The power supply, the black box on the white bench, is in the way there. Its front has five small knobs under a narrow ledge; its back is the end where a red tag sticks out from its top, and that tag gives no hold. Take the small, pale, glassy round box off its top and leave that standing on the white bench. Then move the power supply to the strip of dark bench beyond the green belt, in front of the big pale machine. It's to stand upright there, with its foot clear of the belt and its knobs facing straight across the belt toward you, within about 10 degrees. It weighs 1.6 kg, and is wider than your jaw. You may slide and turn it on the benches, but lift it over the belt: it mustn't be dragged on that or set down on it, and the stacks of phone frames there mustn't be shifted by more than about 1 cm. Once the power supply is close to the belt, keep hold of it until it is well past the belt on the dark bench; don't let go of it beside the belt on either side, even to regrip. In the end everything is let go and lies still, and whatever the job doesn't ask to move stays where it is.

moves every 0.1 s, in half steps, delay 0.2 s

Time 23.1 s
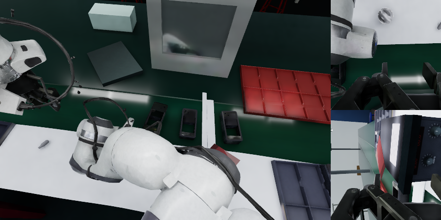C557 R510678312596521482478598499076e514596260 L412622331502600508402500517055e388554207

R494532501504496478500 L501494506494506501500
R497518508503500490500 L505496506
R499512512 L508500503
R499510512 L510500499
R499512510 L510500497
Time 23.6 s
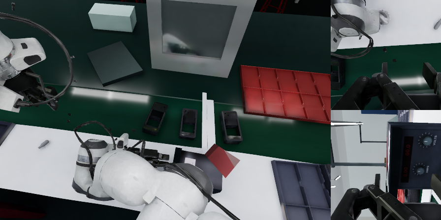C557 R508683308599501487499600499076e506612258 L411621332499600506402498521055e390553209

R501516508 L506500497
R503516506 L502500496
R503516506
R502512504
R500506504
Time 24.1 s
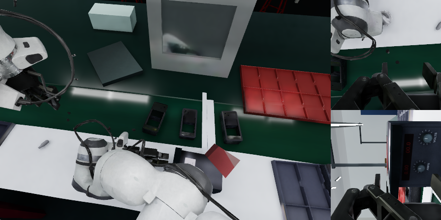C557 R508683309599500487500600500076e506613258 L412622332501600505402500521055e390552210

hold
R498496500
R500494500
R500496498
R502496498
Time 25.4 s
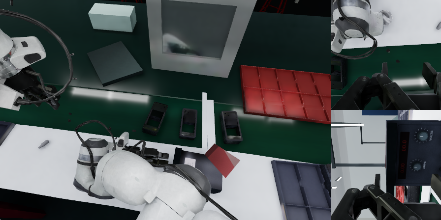C557 R508685310599500487500600500076e506616258 L412621332501600505402500521055e390553210

R502498498
R502498498
hold
hold
hold
hold
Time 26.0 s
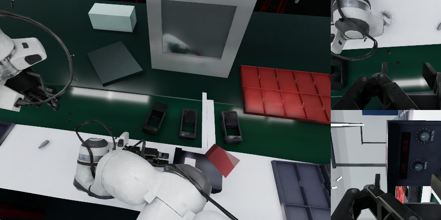C557 R508684310599499487500600500076e506615258 L412622331501600505402500521055e389553210

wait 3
R510504497500506502500
R522506494500512500500
R537506490500512500500
R547506485502512502500
R549506483502510502500
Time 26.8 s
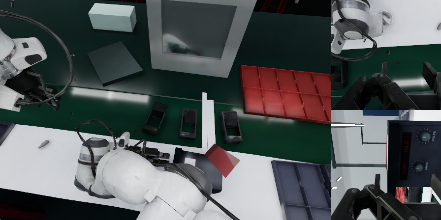C557 R509684310599499486501600499076e506615259 L412621331501600505402500521055e389553210

R544502480504508502500
R532500481504506502500
R522500482506504501500
R512502483506504501500
R507504485506504501500
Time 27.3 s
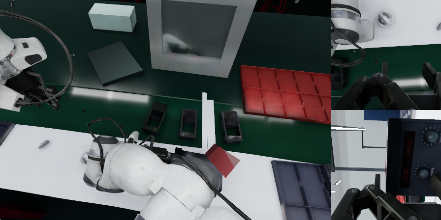C557 R517685309598499482501600497076e509610261 L412621331501600505402500521055e389553210

R503504488506504501500
R501506488506504501500
R499506490506504501500
R499506490506506503500
R499504492504504502500
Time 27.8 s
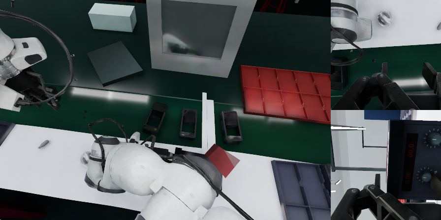C557 R518684308598498483501600498076e510608261 L412621331501600505402500521055e389553210

R500502496
hold
hold
hold
hold
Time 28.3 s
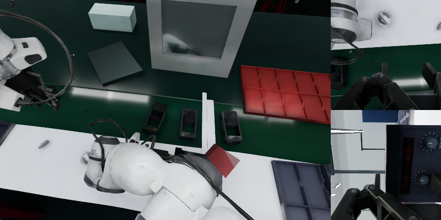C557 R518685307598500481500600500076e510608261 L412621331501600505402500521055e389553210

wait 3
R502500500500500500467
R504500500500500500467
R504500500500500500470
R506496497500500498481
R506492497500500498481
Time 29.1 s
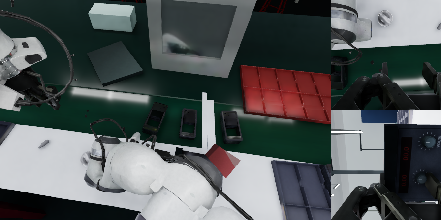C557 R518685307598500481500600500063e510607261 L412621331501600505402500521055e390553210

R504490498500500498481
R504476498
R504462498
R504426498
R504390500
R502352500
R504316498499500492490
R509308491497502486490
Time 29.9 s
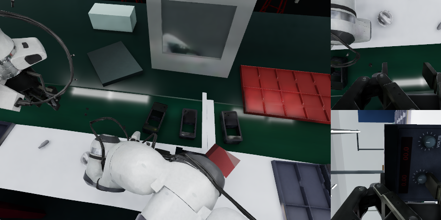C557 R518684308598504481496600501063e511604260 L412621331501600505402500521055e390553210

R515314487492502483490
R519346484490502481490
R519380486490500479490
R517404488490500479490
R515416490490500477490
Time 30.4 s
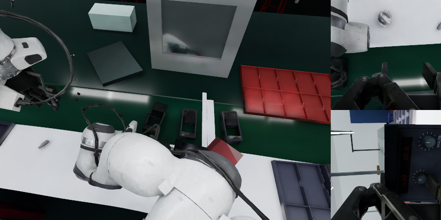C557 R517667309598510481490599504063e514592258 L412621331501600505402500521055e390553210

R511418493492500479490
R510418495492500479490
R508418495492500479490
R508426495494500480490
R503442494494500484490
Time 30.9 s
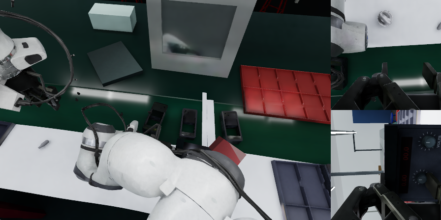C557 R518665308598508481493600502063e515590257 L412621331501600505402500521055e390553210

R501464492497502488490
R501486492497502492490
R502500496
R502508500
R502510502
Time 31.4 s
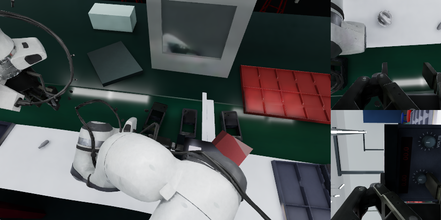C557 R518655307598500481500600500063e514588256 L412621331501600505402500521055e390553210

R502510502
R502508502
R500506502
R498504502
hold
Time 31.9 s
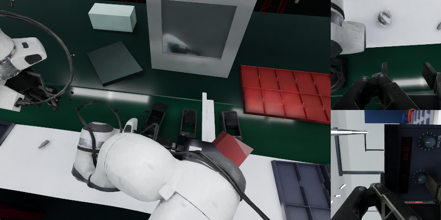C557 R519657307598499480501600499063e514589256 L412621331501600505402500521055e390553210

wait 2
R499500508500496502490
R497500514500494502490
R499500532500484502490
R499502548500478504490
R501504570500466504490
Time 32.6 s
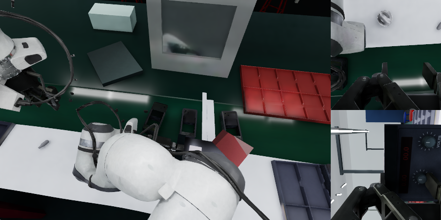C557 R519656309598498482502600500063e514589256 L412621331501600505402500521055e390553210

R502504584500456504490
R506504600498446502490
R509502608498440502490
R511496609498438502490
R513492611496436502490
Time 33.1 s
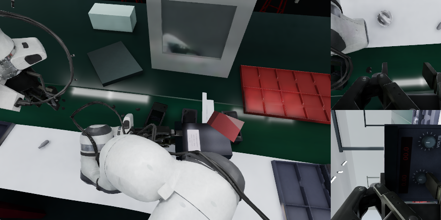C557 R519658327600498508502600501063e515588255 L412621331501600505402500521055e390553210

R515488611496436504490
R519488613496436504490
R521488614496438504490
R519490613496438504490
R517492611495438507490
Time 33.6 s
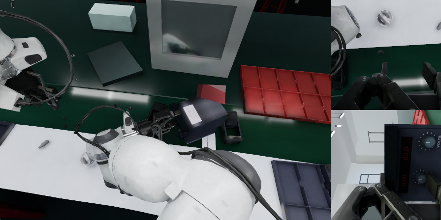C557 R518658350589497545503600502063e519581255 L412621331501600505402500521055e390553210

R513492609495436507490
R511492607495436509490
R510490605497438510490
R508490604497438514490
R508492602498440516490
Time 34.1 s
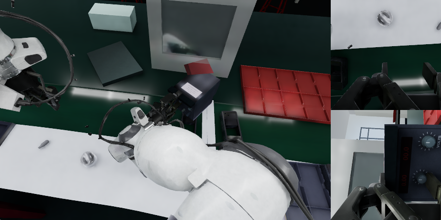C557 R520658374564496577507600500063e527575256 L412621331501600505402500521055e390553210

R506492602498440516490
R506494604498442518490
R506508602496450518490
R508522600496456518490
R505542590496470518490
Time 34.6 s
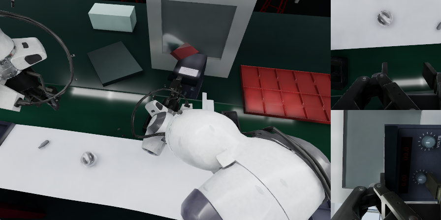C557 R521659396528497596509600501063e535573261 L412621331501600505402500521055e390553210

R500560584498482520490
R499574572498492520490
R496580565498498522490
R495570557496500522490
R499556550498502522490
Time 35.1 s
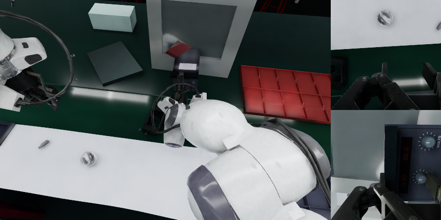C557 R523667407514498599510600501063e538579268 L412621331501600505402500521055e390553210

R504534544498504522490
R507518535498504522490
R511502529498504522490
R510494523498504522490
R512492517496504524490
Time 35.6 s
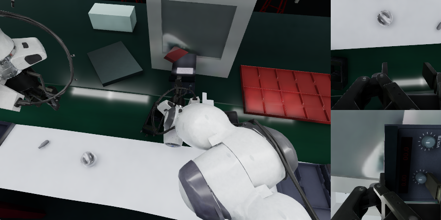C557 R521679412512497599510599501063e535589274 L412621331501600505402500521055e390553210

R512492515496504524490
R511494513496506524490
R511494513496506522490
R511494511496506518490
R511494507497506514490
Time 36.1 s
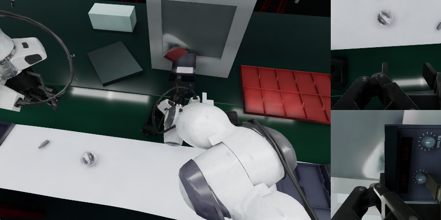C557 R521678414512498599506600501063e536590274 L412621331501600505402500521055e390553210

R508496501497504508490
R506498495498504504490
R501498494
R499498492
R497496494
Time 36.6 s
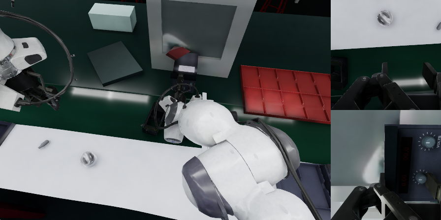C557 R523678415514500599500600500063e537590275 L412621331501600505402500521055e390553210

R499496494
R500496496
R502496496
R502498496
R501500494
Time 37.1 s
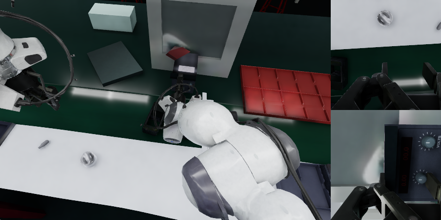C557 R522678415515500599499600500063e537590275 L412621331501600505402500521055e390553210

R501500494
R502500496
hold
hold
hold
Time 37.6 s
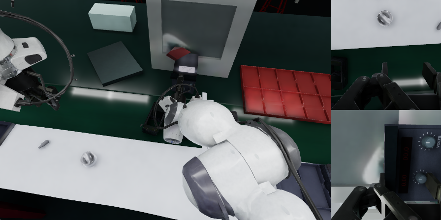C557 R523678414515501599500600499063e537590275 L412621331501600505402500521055e390553210

hold
hold
hold
hold
hold
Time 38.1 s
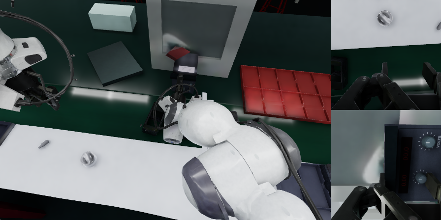C557 R522677414515500599500600499063e537590275 L412621331501600505402500521055e390553210

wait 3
R501512506
R501522514500498502490
R501534514
R501544514
R499548514
R498548516
R496542518
R494538521504498504490
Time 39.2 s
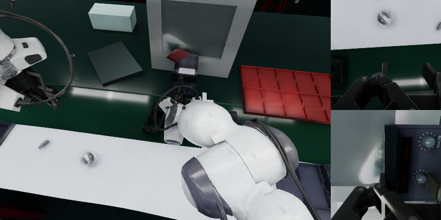C557 R523682414515502599502600498063e537591275 L412621331501600505402500521055e390553210

R494532523505498506490
R494530521505498506490
R494524521505498506490
R494524519505498506490
R496522518503498506490
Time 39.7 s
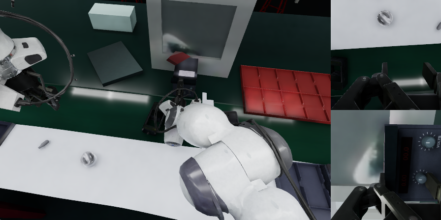C557 R523685414515502599503600498063e536593276 L412621331501600505402500521055e390553210

R496522517503498506490
R496522517503498506490
R496522517503498506490
R496522517503498506490
R497520512
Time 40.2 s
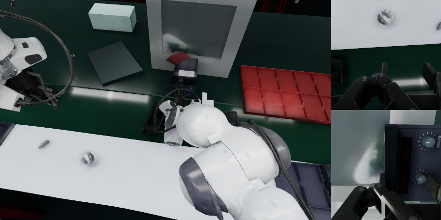C557 R523685415515501599502600499063e536595277 L412621331501600505402500521055e390553210

R499518508
R500518500
R500518496
R501518494
R501518492
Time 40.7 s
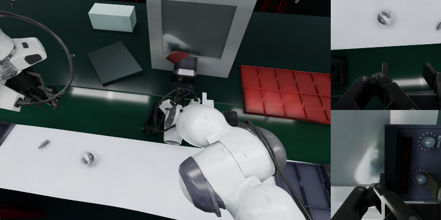C557 R523685417514498599501600502063e536597278 L412621331501600505402500521055e390553210

R501518492
R501518492
R501518492
R501518492
R501518492
R501518492496498500514
R501518492496498500514
R501518492496500500514
R501516492496500500507
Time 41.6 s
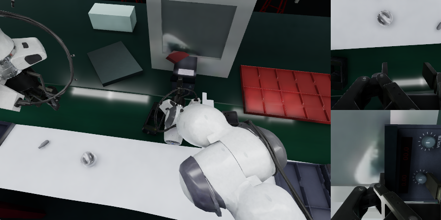C557 R522685417513498599500600502071e536597278 L412621331501600505402500521055e390553210

R501510494
R502504496
R502504496
R502504496
R502504496
R502504496
R502504496
R501492486
R500480476
R497478450
R493474428
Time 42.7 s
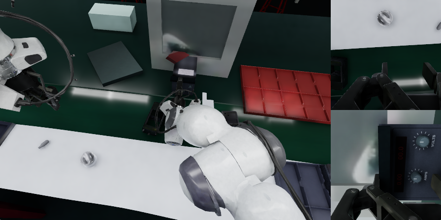C557 R522687417513499599500600501077e536597278 L412621331501600505402500521055e390553210

R489444413
R487414405
R489378407
R493350412506504501500
R503354425506504501500
